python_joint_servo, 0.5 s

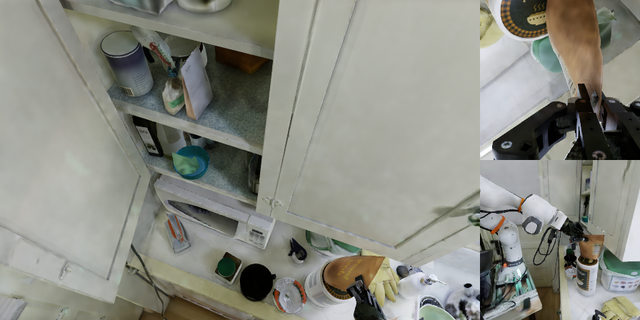R joints -5 -45 -53 -166 -20 182 16, 357 -336 382, 77 -28 -57, 61 61 51, 6. Camera 245 9 1252, 51 -6 -85, -11 -99 1
arm.servo_j([-0.084, -0.785, -0.926, -2.898, -0.348, 3.175, 0.279])
arm.gripper.move(0.006)

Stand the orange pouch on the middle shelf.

arm.servo_j([-0.128, -0.817, -0.850, -2.870, -0.349, 3.102, 0.317])
arm.gripper.move(0.000)
